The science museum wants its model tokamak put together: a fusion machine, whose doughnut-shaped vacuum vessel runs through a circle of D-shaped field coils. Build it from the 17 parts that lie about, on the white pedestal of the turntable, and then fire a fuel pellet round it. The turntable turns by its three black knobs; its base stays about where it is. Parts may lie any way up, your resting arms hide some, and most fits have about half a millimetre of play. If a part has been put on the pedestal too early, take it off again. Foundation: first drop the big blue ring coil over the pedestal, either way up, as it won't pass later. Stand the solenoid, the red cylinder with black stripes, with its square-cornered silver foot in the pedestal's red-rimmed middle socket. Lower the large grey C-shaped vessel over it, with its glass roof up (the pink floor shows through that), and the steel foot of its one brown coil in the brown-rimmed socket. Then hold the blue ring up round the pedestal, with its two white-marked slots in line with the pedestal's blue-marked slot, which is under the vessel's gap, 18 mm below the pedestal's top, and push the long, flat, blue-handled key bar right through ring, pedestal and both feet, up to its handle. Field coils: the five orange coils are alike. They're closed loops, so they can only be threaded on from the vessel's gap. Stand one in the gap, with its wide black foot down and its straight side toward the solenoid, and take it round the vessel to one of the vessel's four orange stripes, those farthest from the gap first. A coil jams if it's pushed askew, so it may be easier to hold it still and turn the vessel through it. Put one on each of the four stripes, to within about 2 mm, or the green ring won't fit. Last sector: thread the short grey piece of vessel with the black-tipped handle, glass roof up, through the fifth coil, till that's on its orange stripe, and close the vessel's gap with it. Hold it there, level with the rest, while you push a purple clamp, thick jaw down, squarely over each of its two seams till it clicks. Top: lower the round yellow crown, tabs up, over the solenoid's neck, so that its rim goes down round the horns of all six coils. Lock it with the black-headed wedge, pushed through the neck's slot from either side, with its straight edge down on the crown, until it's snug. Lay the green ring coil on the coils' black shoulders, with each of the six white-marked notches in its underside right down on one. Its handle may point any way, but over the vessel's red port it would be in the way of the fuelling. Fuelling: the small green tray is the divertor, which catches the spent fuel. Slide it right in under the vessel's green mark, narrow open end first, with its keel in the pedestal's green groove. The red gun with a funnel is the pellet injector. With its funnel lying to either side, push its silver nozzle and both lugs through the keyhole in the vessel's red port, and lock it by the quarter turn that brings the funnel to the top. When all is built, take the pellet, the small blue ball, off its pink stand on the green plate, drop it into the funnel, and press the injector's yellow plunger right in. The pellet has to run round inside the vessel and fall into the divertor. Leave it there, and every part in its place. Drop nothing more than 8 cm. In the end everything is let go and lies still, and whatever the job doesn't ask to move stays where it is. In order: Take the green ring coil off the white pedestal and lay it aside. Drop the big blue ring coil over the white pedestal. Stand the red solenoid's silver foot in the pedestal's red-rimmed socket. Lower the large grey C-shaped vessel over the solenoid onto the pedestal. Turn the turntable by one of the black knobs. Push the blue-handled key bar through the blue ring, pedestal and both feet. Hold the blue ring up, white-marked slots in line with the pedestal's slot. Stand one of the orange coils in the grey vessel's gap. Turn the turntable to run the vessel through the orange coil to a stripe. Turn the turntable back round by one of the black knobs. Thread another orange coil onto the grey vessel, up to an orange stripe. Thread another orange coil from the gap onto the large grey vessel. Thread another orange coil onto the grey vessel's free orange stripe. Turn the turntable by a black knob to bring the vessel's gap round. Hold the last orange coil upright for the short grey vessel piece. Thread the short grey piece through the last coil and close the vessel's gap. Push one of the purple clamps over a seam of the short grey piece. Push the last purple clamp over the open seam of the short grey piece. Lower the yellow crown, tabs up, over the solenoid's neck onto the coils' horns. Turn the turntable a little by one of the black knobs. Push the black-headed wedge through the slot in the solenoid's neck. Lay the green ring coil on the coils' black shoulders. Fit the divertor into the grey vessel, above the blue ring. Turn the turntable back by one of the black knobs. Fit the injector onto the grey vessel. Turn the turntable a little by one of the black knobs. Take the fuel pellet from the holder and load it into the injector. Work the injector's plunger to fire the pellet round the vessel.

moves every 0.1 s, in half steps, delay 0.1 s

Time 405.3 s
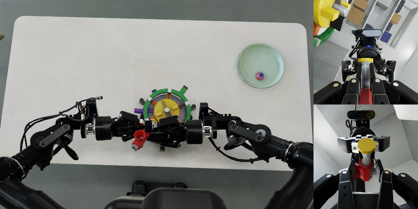C578 R489767286400505499495413549029e600732261 L494770292600505507501411545014e393737251

R498498498500498500471
R498498498500498500473
R498498498500500500473
R498498498500500500473
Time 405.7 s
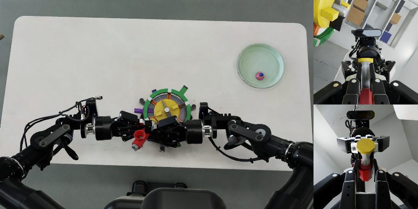C578 R489767286400505498495413549027e600732261 L494770292600505507501411545014e393737251

hold
hold
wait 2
L502502500500502498514
L502502500500502498512
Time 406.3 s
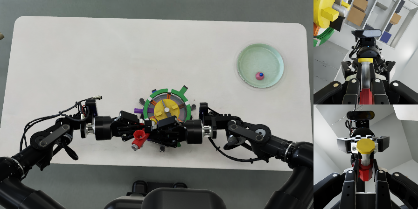C578 R489767286400505498495413549027e600732261 L494770292600504506501411545015e393737251

L500500500500500500509
hold
hold
hold
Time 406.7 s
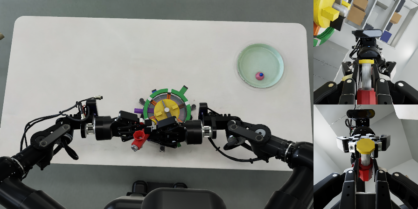C578 R489766285400505498495413549027e600732261 L494770292600505506501411545024e393737250

hold
L482500499
L466498498
L456502500
L454502500
